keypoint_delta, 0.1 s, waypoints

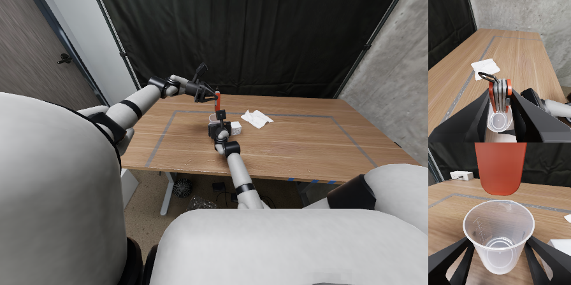R 15 456 584, -24 22 95, 97 0 24, 70. L 6 293 586, 93 35 13, 14 0 -99, 30. Base. Camera 513, 0 72 70, 100 -1 0

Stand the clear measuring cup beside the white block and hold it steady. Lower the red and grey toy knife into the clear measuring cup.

R500499501510500502495500497 L495568508498502506501502492 B500500500
